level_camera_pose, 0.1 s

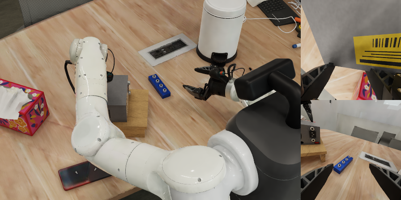R 160 956 1037, -77 26 58, 54 -22 81, 81. L -222 928 959, -18 91 36, -15 34 -93, 63. Camera 1072, 0 72 70, 100 -1 0
R540739509423526558554478581081 L445732490482591536485534407063

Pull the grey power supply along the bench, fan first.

L452733490483592536484534407062
